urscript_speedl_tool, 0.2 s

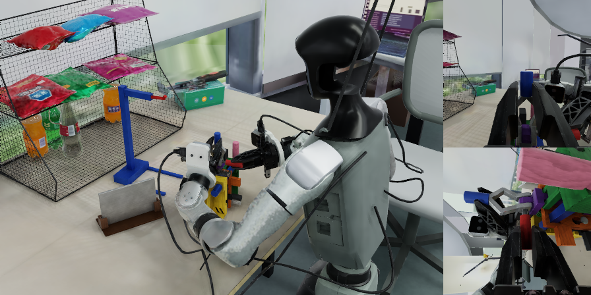R 35 582 965, -96 14 -26, 9 98 20, 13. L -12 527 972, 31 -41 86, 94 -1 -34, 14. Camera 710, 0 49 87, 100 0 0

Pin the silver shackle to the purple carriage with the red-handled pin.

speedl(in_tool([0.008, -0.001, 0.012, 0.00, 0.00, 0.00]), a=5) # right
rq_move(255) # right
speedl(in_tool([0.000, 0.000, 0.000, 0.00, 0.00, 0.00]), a=5) # left
rq_move(255) # left
